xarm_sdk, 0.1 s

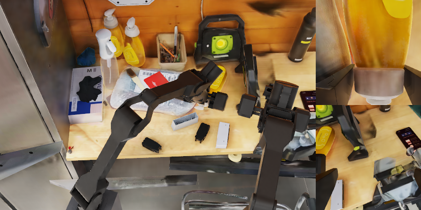R 357 -240 270, 74 -3 -67, -4 -100 0, 86. L 479 -28 47, 42 -14 -90, -9 -99 11, 48. Camera -312 -100 1175, 53 17 -83, 29 -96 0
right.set_servo_cartesian([357.2, -239.8, 270.1, 179.6, -48.0, -1.9])
right.set_gripper_position(850)
left.set_servo_cartesian([478.6, -28.2, 46.8, 173.0, -25.5, -2.5])
left.set_gripper_position(476)

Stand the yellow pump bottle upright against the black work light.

right.set_servo_cartesian([357.2, -239.8, 270.3, 179.6, -48.1, -1.8])
left.set_servo_cartesian([472.6, -17.5, 77.3, 175.3, -37.2, -9.7])
left.set_gripper_position(420)
